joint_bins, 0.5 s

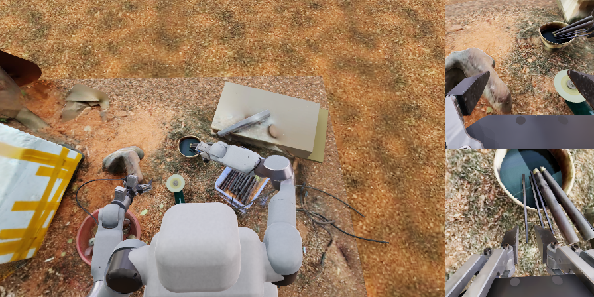R joints -1 79 -77 54 60 -30 -6, 573 33 95, 31 28 -91, 88 -44 16, 23. L joints 93 -63 -45 -106 -17 24 23, 420 330 229, 77 -22 -60, -28 -96 -1, 101. Camera -12 -34 1569, 39 -2 -92, -3 -100 1

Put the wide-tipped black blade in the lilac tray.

131 130 120 126 136 132 129 55 128 128 128 128 128 128 128 255
